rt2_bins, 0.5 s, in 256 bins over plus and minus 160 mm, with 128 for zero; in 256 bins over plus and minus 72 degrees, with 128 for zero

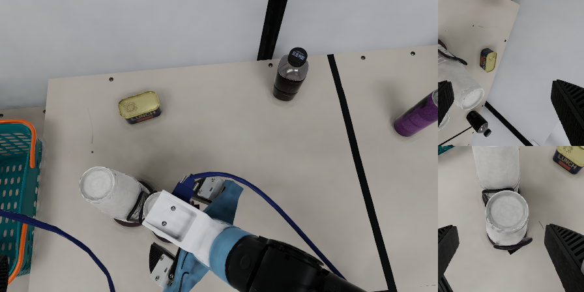R 216 25 226, 36 50 -79, 81 -58 0, 86. L 212 276 332, 79 -3 -61, 58 35 74, 96. Camera 166 -40 720, 32 -3 -95, -11 -99 -1

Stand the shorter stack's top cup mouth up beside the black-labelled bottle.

0 142 145 102 128 128 128 25 128 128 128 128 128 128 0
